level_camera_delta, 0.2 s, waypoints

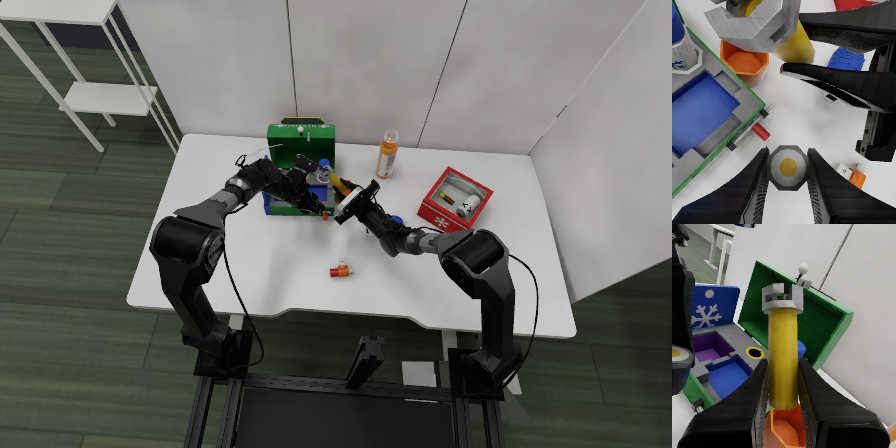R 27 805 551, -61 12 78, 71 -36 61, 21. L -36 824 502, 55 82 15, 65 -30 -70, 26. Camera 961, 2 88 48, 100 -2 0

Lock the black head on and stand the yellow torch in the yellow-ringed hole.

R500500500500500500479 L485447519483454489474
